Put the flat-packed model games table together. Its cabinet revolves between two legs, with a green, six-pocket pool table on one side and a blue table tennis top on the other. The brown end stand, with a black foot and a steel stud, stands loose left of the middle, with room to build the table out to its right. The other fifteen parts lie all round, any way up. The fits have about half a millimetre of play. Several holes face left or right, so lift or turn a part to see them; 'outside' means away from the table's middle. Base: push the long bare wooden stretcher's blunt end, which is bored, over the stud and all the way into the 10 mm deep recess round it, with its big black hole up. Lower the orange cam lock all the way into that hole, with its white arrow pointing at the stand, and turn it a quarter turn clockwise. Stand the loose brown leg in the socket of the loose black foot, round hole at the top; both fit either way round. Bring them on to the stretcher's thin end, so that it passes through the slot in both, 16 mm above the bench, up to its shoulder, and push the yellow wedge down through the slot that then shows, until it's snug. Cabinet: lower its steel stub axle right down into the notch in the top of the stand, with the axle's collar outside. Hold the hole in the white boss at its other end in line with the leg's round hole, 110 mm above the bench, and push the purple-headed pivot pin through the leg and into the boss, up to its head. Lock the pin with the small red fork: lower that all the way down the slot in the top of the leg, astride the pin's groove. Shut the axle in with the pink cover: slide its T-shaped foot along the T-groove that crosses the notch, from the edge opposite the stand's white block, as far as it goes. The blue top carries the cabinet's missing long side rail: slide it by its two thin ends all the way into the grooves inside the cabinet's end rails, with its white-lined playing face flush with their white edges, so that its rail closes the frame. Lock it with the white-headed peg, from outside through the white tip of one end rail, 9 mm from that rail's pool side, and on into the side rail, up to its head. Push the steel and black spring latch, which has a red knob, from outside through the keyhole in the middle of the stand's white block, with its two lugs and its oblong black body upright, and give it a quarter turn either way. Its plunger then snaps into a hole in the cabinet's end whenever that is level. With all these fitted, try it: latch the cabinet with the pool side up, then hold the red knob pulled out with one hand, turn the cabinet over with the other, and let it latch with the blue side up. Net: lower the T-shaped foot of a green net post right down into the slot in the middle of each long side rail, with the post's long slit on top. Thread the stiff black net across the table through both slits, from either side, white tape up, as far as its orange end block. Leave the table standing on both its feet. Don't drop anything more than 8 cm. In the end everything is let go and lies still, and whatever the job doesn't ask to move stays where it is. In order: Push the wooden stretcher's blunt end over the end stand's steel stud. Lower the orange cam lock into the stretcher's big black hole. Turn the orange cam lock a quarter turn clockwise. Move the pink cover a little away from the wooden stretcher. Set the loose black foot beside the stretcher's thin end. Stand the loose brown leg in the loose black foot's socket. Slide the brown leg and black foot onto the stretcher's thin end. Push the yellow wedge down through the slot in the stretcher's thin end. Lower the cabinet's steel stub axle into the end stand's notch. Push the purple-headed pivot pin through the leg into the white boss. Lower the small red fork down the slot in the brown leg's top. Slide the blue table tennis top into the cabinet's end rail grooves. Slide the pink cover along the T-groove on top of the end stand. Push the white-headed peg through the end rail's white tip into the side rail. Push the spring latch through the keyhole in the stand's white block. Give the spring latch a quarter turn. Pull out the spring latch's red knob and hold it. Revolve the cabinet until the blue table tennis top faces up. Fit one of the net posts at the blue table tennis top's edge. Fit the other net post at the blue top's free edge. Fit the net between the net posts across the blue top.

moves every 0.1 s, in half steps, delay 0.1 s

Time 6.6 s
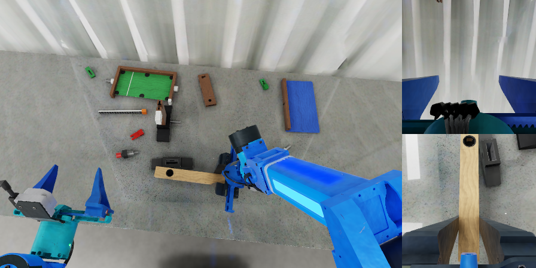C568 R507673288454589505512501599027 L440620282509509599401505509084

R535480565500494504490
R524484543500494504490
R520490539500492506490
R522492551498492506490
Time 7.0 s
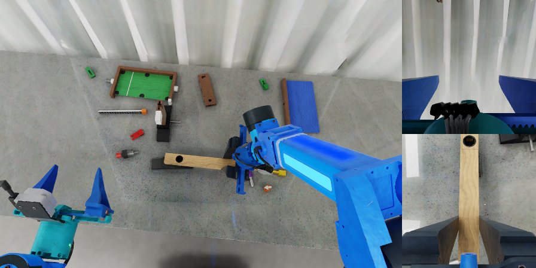C568 R514672298454589504510501599027 L440620282509509599401505509084

R531494565500494506490
R524492545500496504490
R520498541500494504490
R522504551500494506490
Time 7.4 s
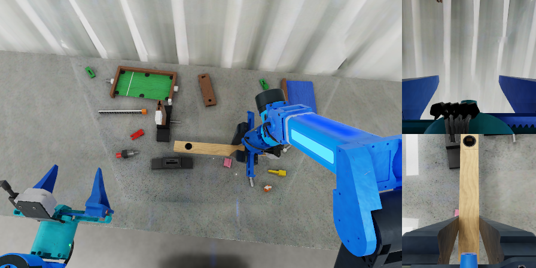C568 R520673309454589502508502600027 L440620282509509599401505509084

R529506565500494506490
R522502547500496506490
R514508543500496506490
R510514550500494508490
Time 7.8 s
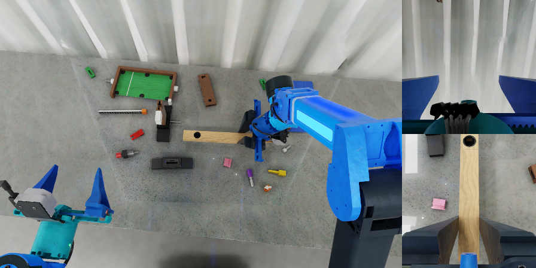C568 R526676320453589501506502600027 L440620282509509599401505509084

R514518553500496508490
R511508534500498506490
R499508526500498506490
R491508526502496506490
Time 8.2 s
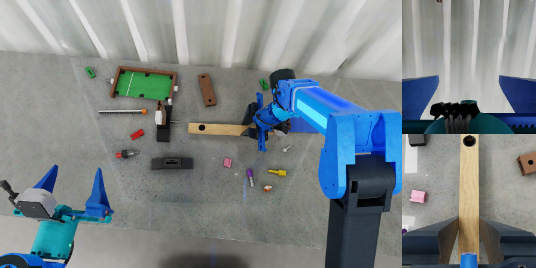C568 R529681328453588501506502600027 L440620282509509599401505509084

R489512527502496506490
R491508522500498506490
R491500514500498506490
R488498511500498506490
